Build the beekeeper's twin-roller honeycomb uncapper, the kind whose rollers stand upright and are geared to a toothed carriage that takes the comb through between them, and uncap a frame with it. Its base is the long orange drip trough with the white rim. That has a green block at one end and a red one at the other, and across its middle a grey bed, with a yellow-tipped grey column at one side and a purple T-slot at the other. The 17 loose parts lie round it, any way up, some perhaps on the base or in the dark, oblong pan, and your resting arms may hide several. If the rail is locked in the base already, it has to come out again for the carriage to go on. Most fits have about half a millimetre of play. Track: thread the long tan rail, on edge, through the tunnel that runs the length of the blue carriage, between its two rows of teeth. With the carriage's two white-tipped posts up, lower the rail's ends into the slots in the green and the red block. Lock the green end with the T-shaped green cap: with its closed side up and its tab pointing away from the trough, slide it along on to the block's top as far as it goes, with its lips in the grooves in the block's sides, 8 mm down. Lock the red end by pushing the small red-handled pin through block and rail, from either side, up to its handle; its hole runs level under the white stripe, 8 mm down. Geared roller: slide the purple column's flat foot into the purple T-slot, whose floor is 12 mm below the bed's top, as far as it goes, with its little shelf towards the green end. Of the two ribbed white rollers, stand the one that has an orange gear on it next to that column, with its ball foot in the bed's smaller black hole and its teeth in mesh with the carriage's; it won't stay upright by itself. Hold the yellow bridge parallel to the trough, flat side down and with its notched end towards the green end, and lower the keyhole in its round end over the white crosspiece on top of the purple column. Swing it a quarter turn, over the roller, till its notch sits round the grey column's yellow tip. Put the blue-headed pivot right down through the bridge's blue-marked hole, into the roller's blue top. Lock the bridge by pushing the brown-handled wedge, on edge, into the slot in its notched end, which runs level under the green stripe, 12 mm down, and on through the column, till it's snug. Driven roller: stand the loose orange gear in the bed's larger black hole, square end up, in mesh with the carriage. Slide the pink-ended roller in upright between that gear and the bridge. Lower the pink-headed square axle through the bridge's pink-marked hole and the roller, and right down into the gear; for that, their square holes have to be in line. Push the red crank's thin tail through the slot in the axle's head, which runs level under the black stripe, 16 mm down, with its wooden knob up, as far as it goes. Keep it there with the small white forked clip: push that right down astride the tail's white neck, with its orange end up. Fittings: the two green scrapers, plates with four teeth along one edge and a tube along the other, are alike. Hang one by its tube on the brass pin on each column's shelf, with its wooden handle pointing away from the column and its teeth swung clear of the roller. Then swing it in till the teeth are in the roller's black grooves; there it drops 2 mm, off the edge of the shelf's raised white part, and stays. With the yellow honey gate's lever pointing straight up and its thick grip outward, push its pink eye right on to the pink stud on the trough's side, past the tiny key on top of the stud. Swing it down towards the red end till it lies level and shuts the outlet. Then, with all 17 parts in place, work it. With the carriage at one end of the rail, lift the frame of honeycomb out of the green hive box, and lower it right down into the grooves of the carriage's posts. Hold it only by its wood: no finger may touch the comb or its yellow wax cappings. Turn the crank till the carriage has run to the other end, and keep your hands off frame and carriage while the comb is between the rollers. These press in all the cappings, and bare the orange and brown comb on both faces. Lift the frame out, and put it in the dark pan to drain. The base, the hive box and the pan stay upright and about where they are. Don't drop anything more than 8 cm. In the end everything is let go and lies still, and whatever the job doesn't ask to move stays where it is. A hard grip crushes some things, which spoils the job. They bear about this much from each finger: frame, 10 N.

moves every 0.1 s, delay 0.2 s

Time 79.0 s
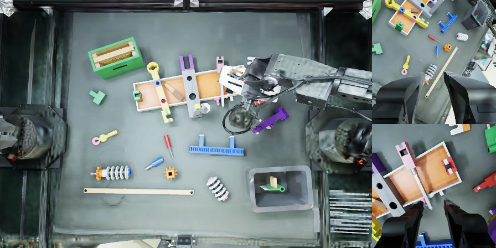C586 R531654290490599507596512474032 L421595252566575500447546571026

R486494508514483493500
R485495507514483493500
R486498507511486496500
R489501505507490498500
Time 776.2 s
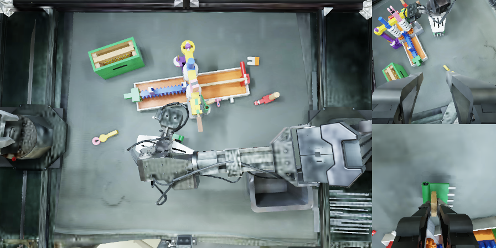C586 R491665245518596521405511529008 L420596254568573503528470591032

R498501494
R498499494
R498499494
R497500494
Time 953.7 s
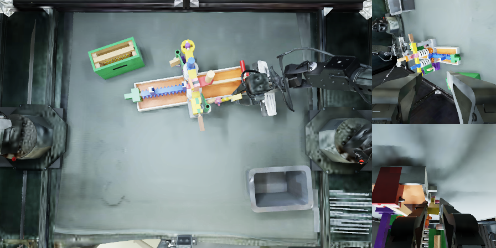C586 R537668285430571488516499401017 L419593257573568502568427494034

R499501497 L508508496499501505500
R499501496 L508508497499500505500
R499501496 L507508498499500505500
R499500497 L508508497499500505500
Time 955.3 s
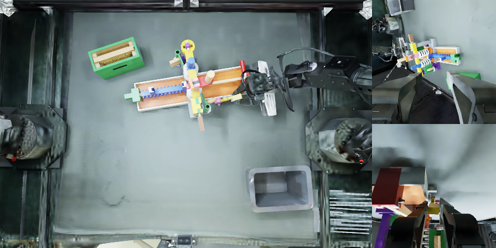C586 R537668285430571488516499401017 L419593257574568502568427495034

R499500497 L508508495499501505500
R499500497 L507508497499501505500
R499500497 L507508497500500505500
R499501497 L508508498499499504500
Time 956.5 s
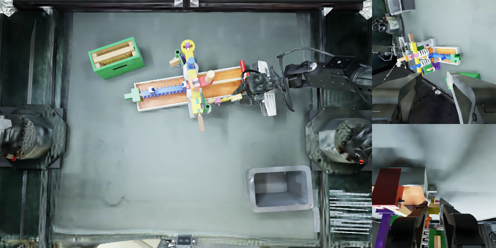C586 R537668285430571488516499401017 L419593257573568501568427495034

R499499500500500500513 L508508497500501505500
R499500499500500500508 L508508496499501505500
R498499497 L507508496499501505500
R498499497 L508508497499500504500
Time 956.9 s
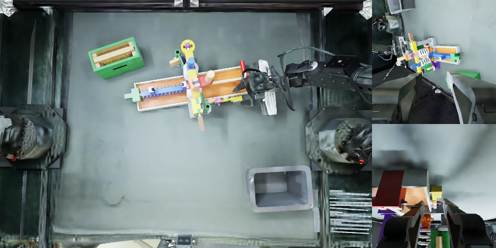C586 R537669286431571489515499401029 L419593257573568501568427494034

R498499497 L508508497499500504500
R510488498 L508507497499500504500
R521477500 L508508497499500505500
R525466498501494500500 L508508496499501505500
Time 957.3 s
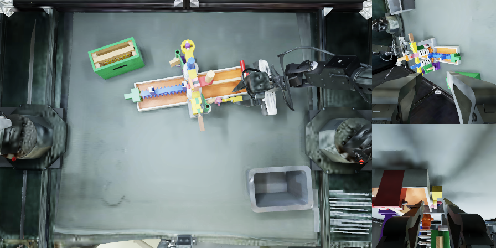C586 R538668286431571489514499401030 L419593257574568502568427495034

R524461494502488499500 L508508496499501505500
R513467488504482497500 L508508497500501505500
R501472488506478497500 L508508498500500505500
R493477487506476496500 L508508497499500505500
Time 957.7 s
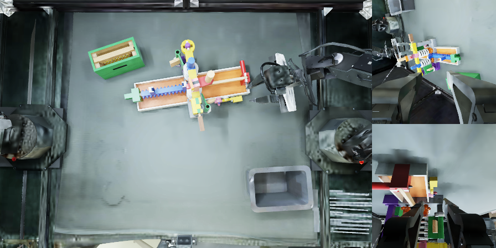C586 R547656286433572484523499403030 L419593257573568501568427494034

R490479486506476496500 L508508496499500504500
R489480487507477495500 L508508496499501504500
R489481487507477495500 L508508496500501505500
R489482488507478494500 L508508497499500505500
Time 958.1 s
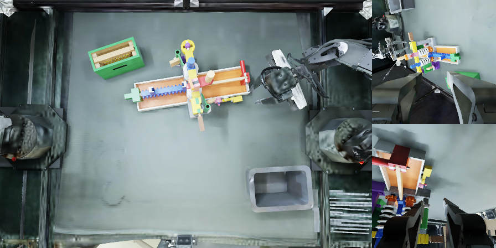C586 R545650283443578472547503412030 L419593257574568501568427494034

R489484489507478494500 L507508497499500505500
R488484489508478493500 L508507497499501504500
R488485490508478493500 L508508497500501504500
R486484490509479493500 L508507498499499504500
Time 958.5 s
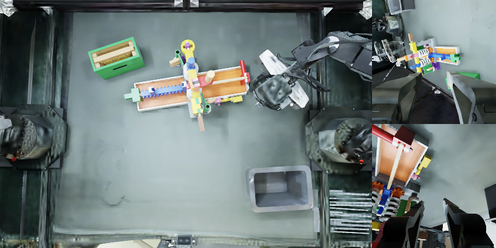C586 R542644280458584467568505427030 L419593257573568501568427494034

R486484492510480493500 L508508497499500505500
R485483491510480494505 L508508496499501505500
R484483491511480494505 L507507497499501504500
R482482492512480494500 L508508497500500505500
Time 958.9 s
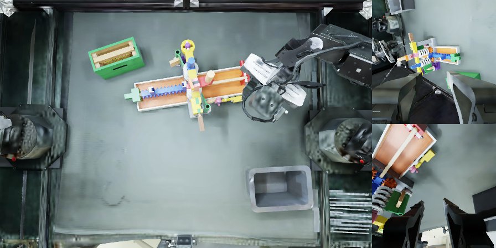C586 R537639278474591468584505445032 L419593257573568501568427494034

R481482491512480494500 L508507498499499504500
R480481490513481494500 L508508496499501504500
R478481490514482495500 L508508496499501505500
R476479488515482496500 L508508498500500505500
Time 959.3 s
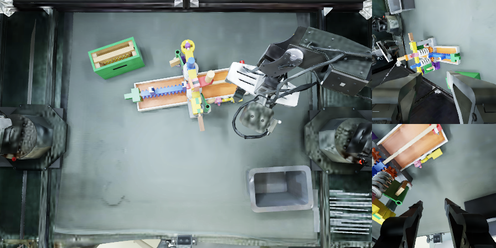C586 R532634276489597477594503466034 L419593257573568501568427494034

R474479487515482496500 L508508498500500504500
R473478484516482497500 L508507497499501504500
R471478482516483498500 L508508496499501505500
R469478479517484499500 L508508497499500505500
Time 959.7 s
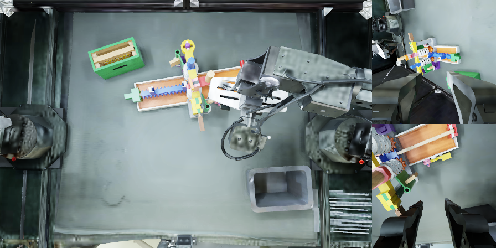C586 R524628273498600494599501486034 L419593257573568501568427494034

R468478476517484500500 L508507498499500504500
R469482474516485501500 L508508497499500504500
R472486475514487502500 L508508497499500505500
R477490478512489503500 L508508497499500505500
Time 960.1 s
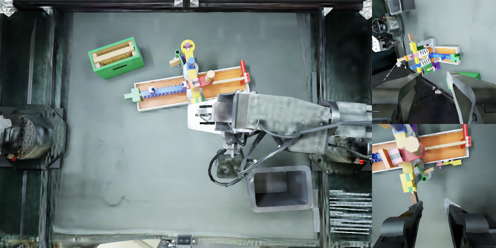C586 R513623266501599513600499503034 L419593257573568501568427494034

R484491484508493503500 L508508496499501505500
R489497489505495503500 L508508496499501504500
R491502493503497502500 L508508497499500504500
R492504493502497502500 L508507497500500505500
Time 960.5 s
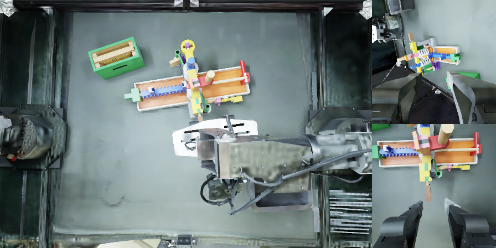C586 R508622262499597524599498512034 L419593257573568501568427494034

R493505492502497502500 L508508497499500505500
R495504491502497502500 L508508495500502505500
R496505492501497501500 L508507497500500504500
R498506493501497501500 L508508497500500504500
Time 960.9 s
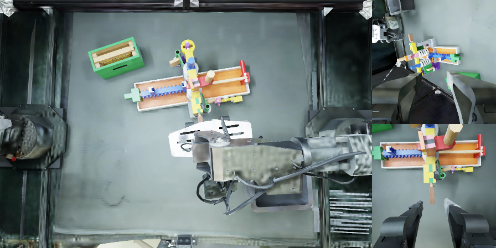C586 R506624262498597526599499512034 L419593257573568501568427494034

R498506494 L508507496499501504500
R498502493 L507508496500501505500
R499499493 L507508498499500505500
R499498493 L507508497499500505500
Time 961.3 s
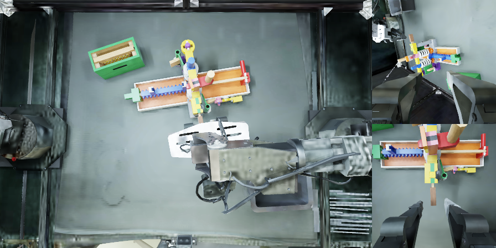C586 R505627262497596526599499513034 L419593257573568501568427494034

R499498494 L508507498499499504500
R499497494 L508507497499500504500
R499497494 L508507496500501504500
R499497494 L508507496499501504500
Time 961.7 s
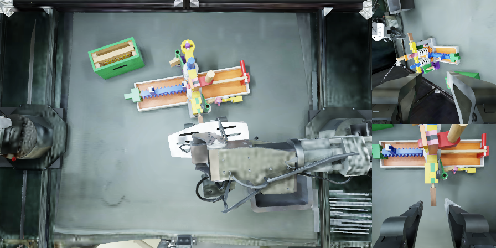C586 R506627262497596526599499514034 L419593257573568502568427495034

R499496493 L508507496499501504500
R499496493 L508507497499500504500
R499496494 L508507498499500504500
R499496494 L508507497500501504500
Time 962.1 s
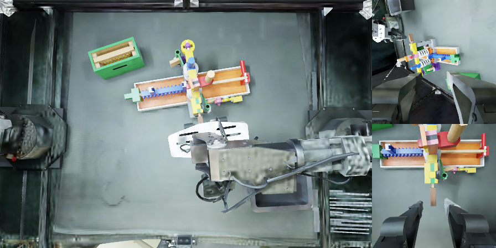C586 R506627262498596526599499514034 L419593257573568501568427495034

R499496493 L508508498500500505500
R499497493 L508508497499500505500
R499497495 L508507496499500504500
R499497498 L508507497499500504500
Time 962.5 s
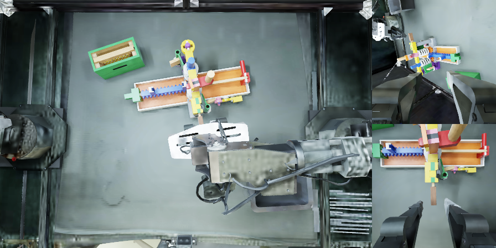C586 R505627260497596526599499515034 L419593257573568501568427494034

R499497499 L508508496500501505500
R500497499 L508508497500501505500
R500497499 L508508496499501505500
R500497499 L508508496499501505500
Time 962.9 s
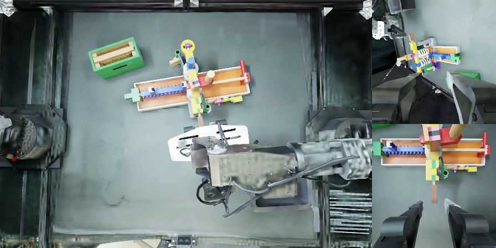C586 R505627260497596527599499515034 L419593257573568502568427494034

R499497499 L508508498499500504500
R500497499 L508507498499500504500
R499497500 L508507498499500504500
R499497500 L508507497499500504500
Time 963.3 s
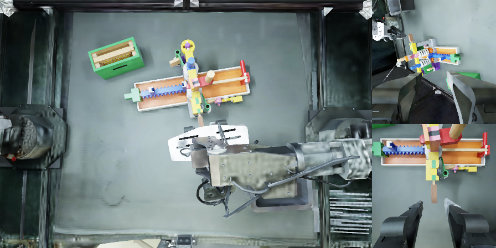C586 R505627260497596527599499515034 L419593257573568501568427494034

R500497500 L508507497499500504500
R500497500 L508508497499500505500
R500497500 L508507497499501504500
R499496500 L508508497499500505500
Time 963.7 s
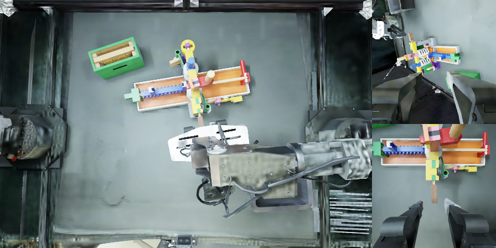C586 R505627260497596527599499515034 L419593257573568501568427494034

R499496500 L508507498499500504500
R500497500 L508508497500500504500
R500497500 L508507497500501504500
R500497500 L508508496500501505500
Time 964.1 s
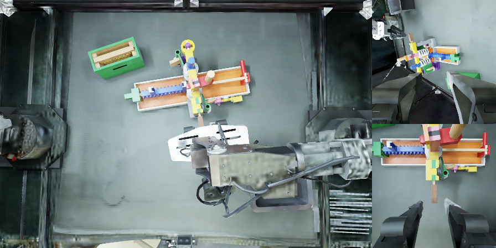C586 R505627260497596527599499515034 L419593258573568502568427495034

R500497500 L508508497499500505500
R500497500 L507508496499500504500
R500497500 L508507496499501504500
R500497500 L508508496499501505500
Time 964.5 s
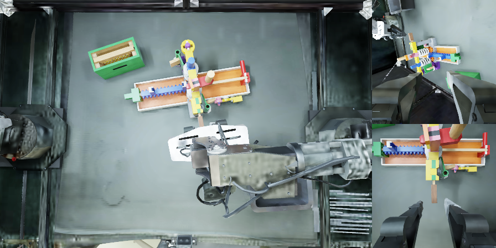C586 R505627260497596527599499515034 L419593257573568502568427495034

R500498500 L508508497499500505500
L508508498499500505500
L508508497500501504500
L508508498499500504500
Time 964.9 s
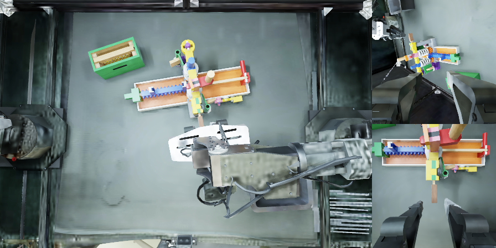C586 R505626260496596527599500515034 L419593257573568501568427494034

L508507497499500504500
L508508497499500505500
L508508497499500505500
L508508496499501505500
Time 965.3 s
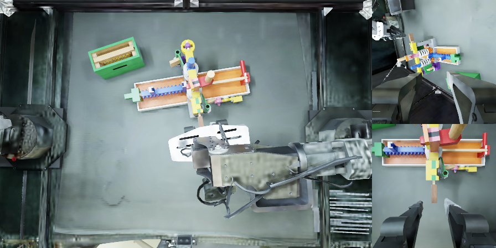C586 R505626260496596527599500515034 L419593257573568502568427495034

L508508496499501505500
L508507497500501504500
L508508498500500504500
L508508497500500505500
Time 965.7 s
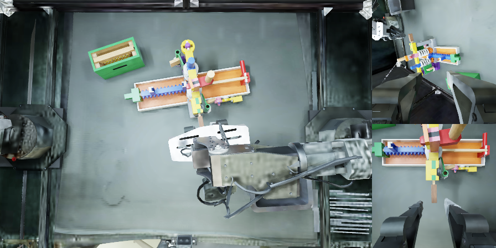C586 R505626260496596527599500515034 L419593257573568501568427494034

L508508496499501505500
L507507496499501504500
L508508498499500505500
L508507498499500504500
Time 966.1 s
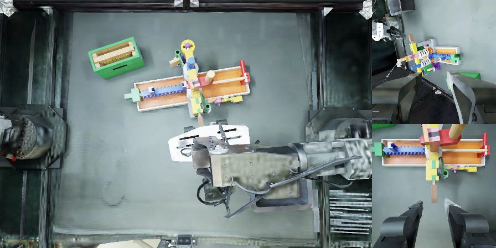C586 R505626260496596527599500515034 L419593257573568501568427494034

L508507498499500504500
L508507497499500504500
L508507497499500504500
L508507497499500504500
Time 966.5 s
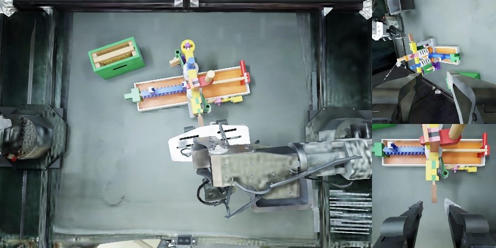C586 R505626260496596527599500515034 L419593257573568502568427494034

L508507496499501504500
L508508496499501505500
L508508497499500505500
L508508498500500505500
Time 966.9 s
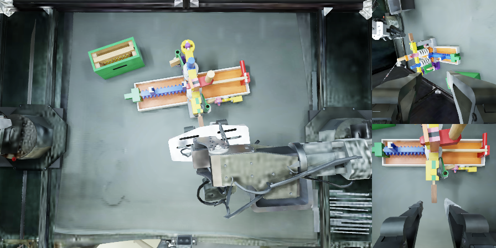C586 R505626260496596527599500515034 L419593257573568501568427494034

L508507498500500504500
L508507496499501504500
L508508496499501505500
L508508497499500505500
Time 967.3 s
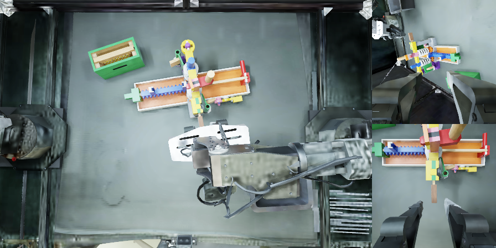C586 R505626260496596527599500515034 L419593257573568501568427494034

L508507498499500504500
L508507497499500504500
L508507498499500504500
L508507497499500505500
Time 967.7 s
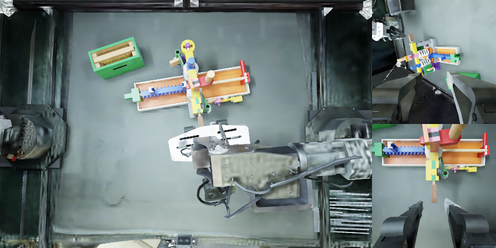C586 R505626260496596527599500515034 L419593257573568501568427494034

L508507497499500504500
L508508497499500504500
L508507497499501504500
L508508496500501505500
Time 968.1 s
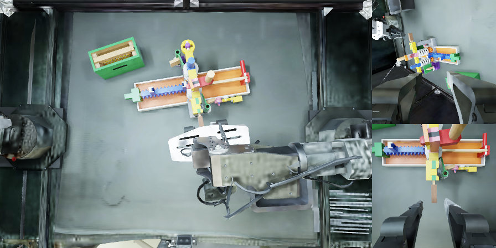C586 R505626260496596527599500515034 L419593257573568502568427495034

L508508497499500505500
L508508496499501504500
L508507497499500504500
L508507497499500504500
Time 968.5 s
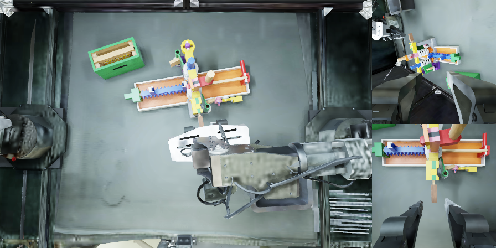C586 R505626260496596527599500515034 L419593257573568501568427494034

L508508497499500505500
R499503501 L508508497499500505500
R499505501 L508507497499500504500
R500506502 L507507497499500504500
R501510503 L508508497499500505500
R502512504 L508508497500500505500
